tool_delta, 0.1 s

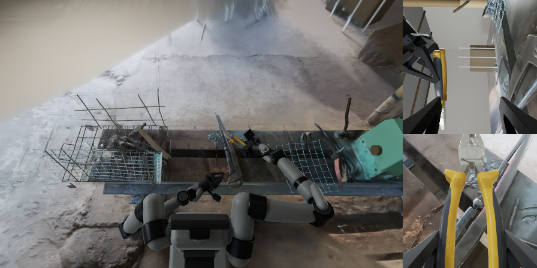R 244 1033 592, -55 65 52, 71 4 71, 56. L 127 1107 443, 86 0 51, 1 100 -1, 53. Camera 1231, 1 84 54, 100 -1 0

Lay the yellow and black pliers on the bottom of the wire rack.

R520487516502500492460 L500500500500500500501
